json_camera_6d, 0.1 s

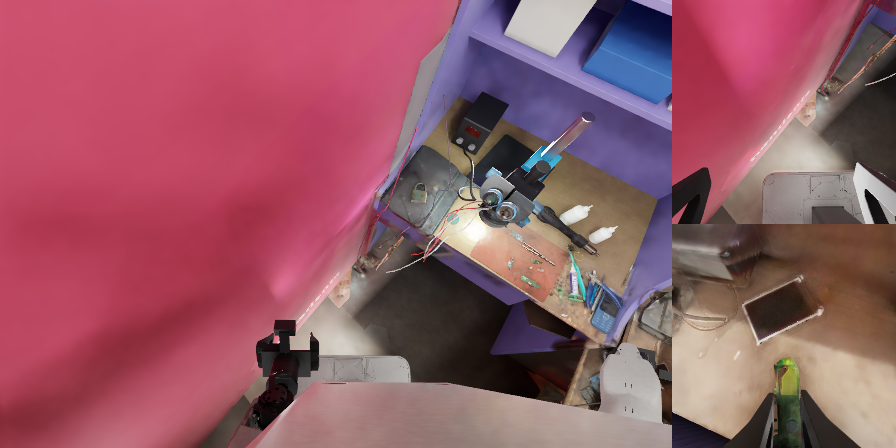R 810 390 881, 71 35 62, -26 94 -23, 16. L -105 270 787, 0 -31 95, 100 1 0, 89. Base. Camera 992, 0 -38 -92
{"right": {"position": [0.810, 0.390, 0.881], "rotation": [0.656, 0.003, -0.754, -0.264, 0.938, -0.226], "gripper": 0.016}, "left": {"position": [-0.105, 0.270, 0.787], "rotation": [0.011, -0.952, -0.305, 1.000, 0.011, 0.000], "gripper": 0.089}, "base": [0.000, 0.000, 0.000]}

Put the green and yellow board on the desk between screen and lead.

{"right": {"position": [0.812, 0.393, 0.881], "rotation": [0.650, 0.018, -0.760, -0.282, 0.934, -0.219], "gripper": 0.013}, "left": {"position": [-0.105, 0.270, 0.787], "rotation": [0.010, -0.952, -0.306, 1.000, 0.011, -0.002], "gripper": 0.089}, "base": [0.000, 0.000, 0.000]}
